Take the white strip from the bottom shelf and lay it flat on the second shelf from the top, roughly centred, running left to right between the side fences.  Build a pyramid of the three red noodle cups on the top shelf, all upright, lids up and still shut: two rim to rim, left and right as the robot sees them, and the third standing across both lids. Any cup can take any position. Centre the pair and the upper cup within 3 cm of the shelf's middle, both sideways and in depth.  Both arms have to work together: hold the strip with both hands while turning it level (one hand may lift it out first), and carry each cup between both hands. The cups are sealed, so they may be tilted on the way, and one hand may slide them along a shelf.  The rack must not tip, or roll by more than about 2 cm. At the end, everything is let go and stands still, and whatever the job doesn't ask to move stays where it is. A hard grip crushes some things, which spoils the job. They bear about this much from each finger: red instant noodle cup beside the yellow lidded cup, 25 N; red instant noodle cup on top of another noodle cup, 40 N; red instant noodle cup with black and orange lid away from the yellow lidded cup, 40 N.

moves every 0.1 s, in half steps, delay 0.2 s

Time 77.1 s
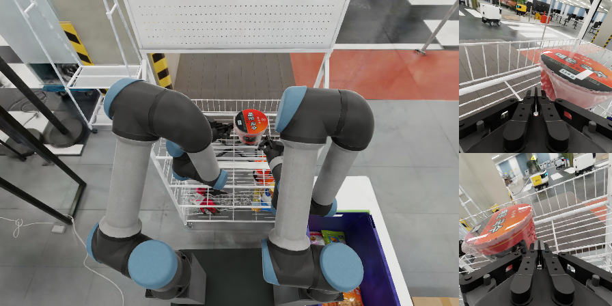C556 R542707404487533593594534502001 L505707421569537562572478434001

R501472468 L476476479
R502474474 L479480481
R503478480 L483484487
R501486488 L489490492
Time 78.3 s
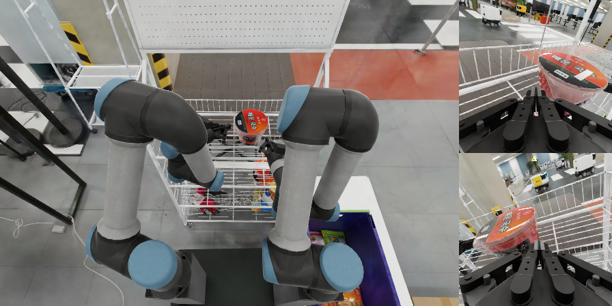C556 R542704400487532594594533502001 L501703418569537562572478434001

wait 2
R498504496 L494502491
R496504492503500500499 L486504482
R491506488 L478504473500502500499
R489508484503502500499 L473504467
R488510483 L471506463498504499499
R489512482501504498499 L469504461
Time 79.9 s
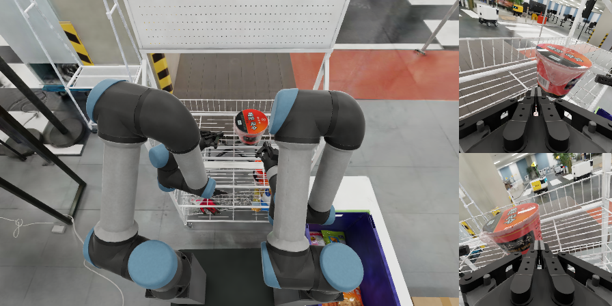C556 R539705395489529595595531501001 L492704407571536560569478431001

R487512480503502500499 L468510460
R488512483 L471510463
R489512482502502497499 L471510463
R489512482 L469510461498502499499
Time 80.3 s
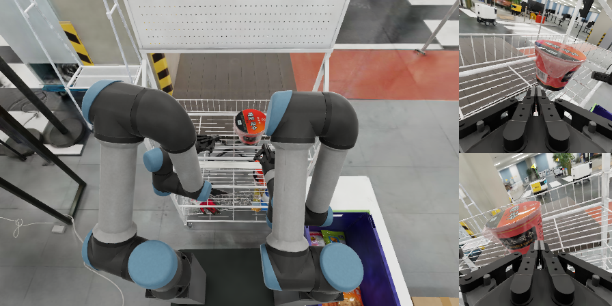C556 R538706393490528596595531501001 L489705402572536559568477431001

R489512482 L469512461
R489512482502502497499 L468512460497504500499
R487512480 L468512460
R487512480502504497499 L468512460
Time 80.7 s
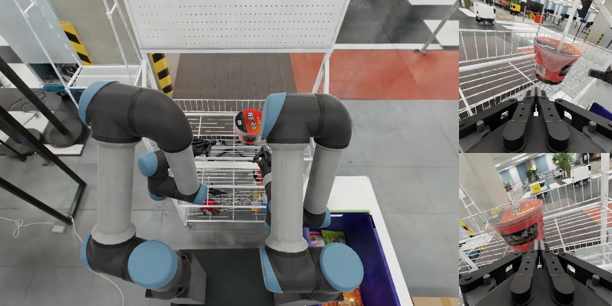C556 R537707391491527596595530501001 L486706399573536558568477430001

R487512480 L468512460
R489512482 L471512463498502499499
R489512482503502500499 L471514463
R489514482 L470516464498504499499
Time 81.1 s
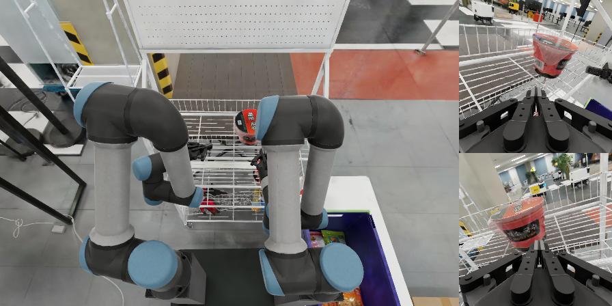C556 R535708389492526596596529500001 L482707394573537557567476429001

R489514482 L470518464
R489514482503502500499 L467518465
R489514482 L467520465
R490514480502502497499 L467520465
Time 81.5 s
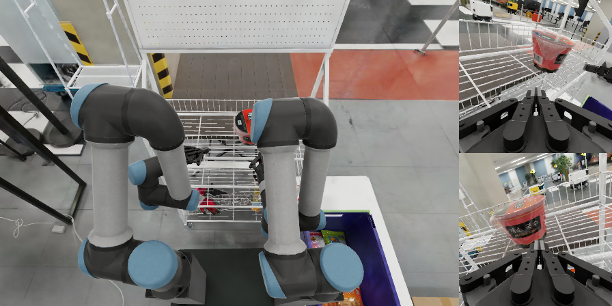C556 R534709387493525597596529500001 L478708390574536556566476429001

R490514480 L468520463
R491514483 L468518466498502499499
R491516483502500497499 L469520469
R491516483 L467524470
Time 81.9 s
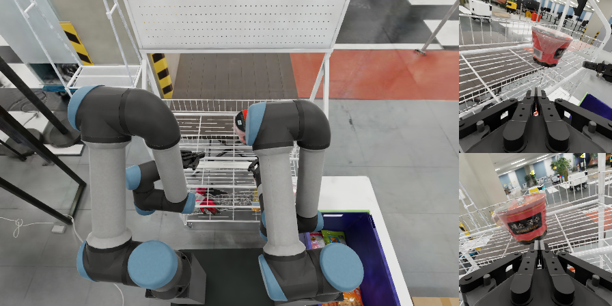C556 R533710385494524597596528499001 L474710386575537556565476428001

R491518483 L469528471
R491518483504500498499 L468530473
R492518481 L468530473497502500499
R492520481 L468532473
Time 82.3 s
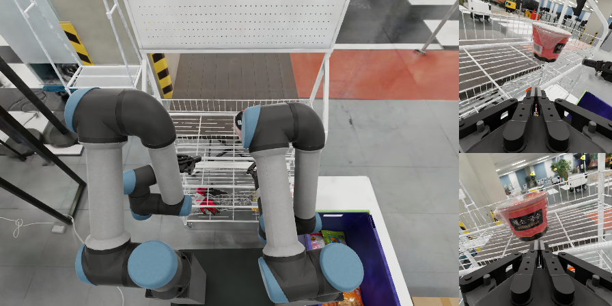C556 R532711383494523597596527500001 L470712383575536555565475428001

R492520481 L468532473
R492518484501502498499 L469530474
R491520486 L469532479
R493520487 L471534483
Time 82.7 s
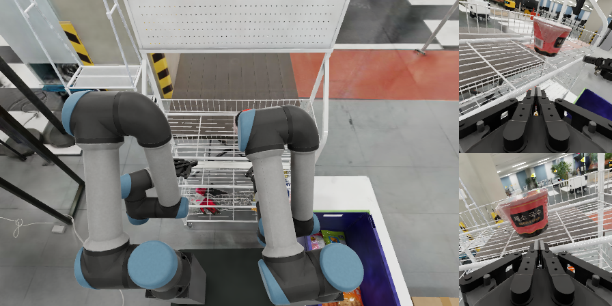C556 R531713380494521598596527500001 L466716380575537554564475428001

R491522488501500498499 L469536484
R493524490 L470540487
R493524490502500497499 L470540487
R493526490 L471542488
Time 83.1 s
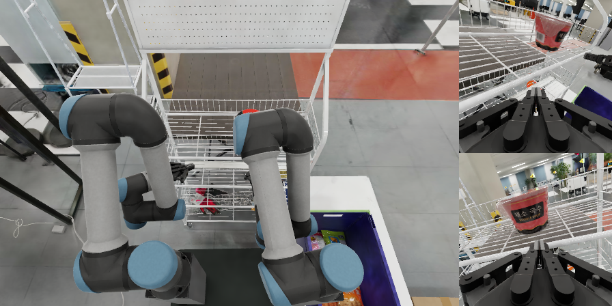C556 R530715379495521598597526499001 L463720377575537554564475428001

R493526490 L471542488
R493524490 L473540489
R494524491 L473540492
R493526492501500498499 L473540492
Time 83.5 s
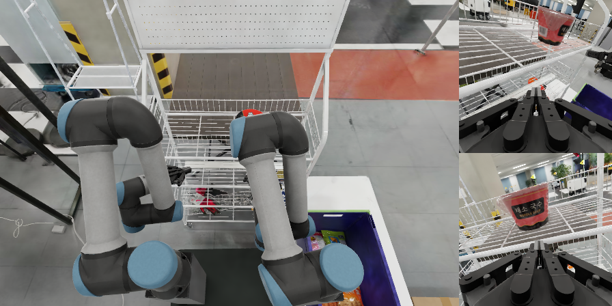C556 R530718378495520598597525500001 L459724376575537554564475428001

R493526492 L472542494
R495528494 L472544494
R495528494501500498499 L472544494
R495528494 L472546494
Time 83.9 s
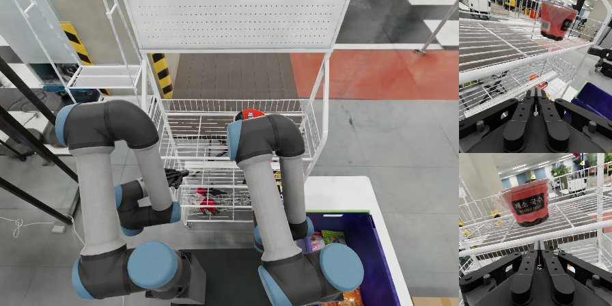C556 R529720377495519598597525500001 L456729375575537554564475428001

R494528495502500497499 L472546494
R494526495 L474542495
R494526495 L475542496500500497499
R494526495 L475542496
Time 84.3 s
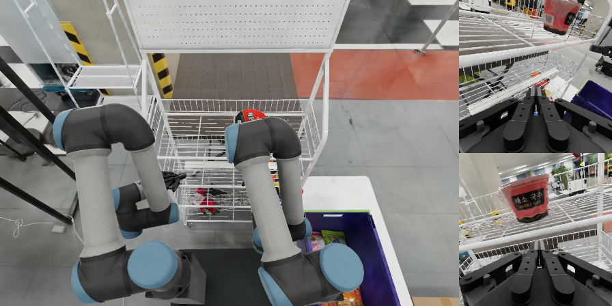C556 R528723376495519598597524500001 L453733375575537554564475428001

R494528495 L475544496
R494528495503500500499 L475546496
R495528494 L475546496
R495528494 L475548496
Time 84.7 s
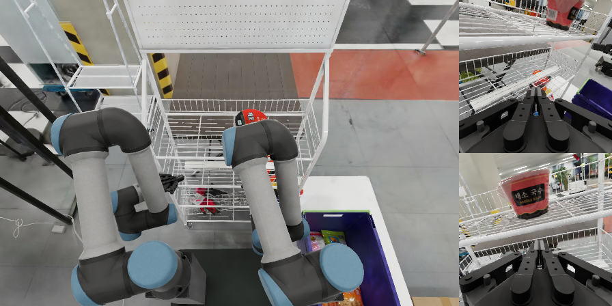C556 R528726376496518598597523500001 L449738374576536554564474428001

R495530494 L475548496501498498499
R494528495501500498499 L476544495
R494528495 L478544496
R494528495 L478544496
